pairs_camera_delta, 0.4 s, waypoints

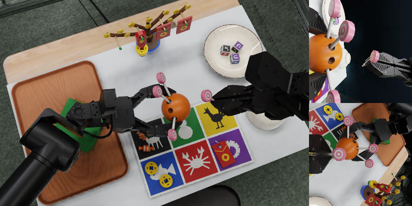R 148 -3 694, -55 8 83, 32 -90 30, 5. L 59 14 781, 96 -12 25, 18 95 -26, 76. Camera 877, 0 -26 -96

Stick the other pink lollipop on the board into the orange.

R: position x=-38 y=+10 z=-13 rotation rx=+6.5 ry=-12.1 rz=-11.2 grip=-5 | L: rotation rx=+0.0 ry=+0.0 rz=+0.0 grip=-41
